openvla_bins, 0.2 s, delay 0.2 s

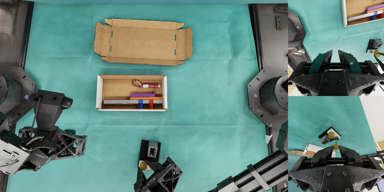R 1 214 589, -35 -20 92, -73 67 -13, 22. L -219 111 544, 0 3 100, 99 16 0, 21. Camera 684, 2 -20 -98

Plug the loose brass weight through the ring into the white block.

128 127 128 128 128 128 0 128 128 128 128 128 128 69
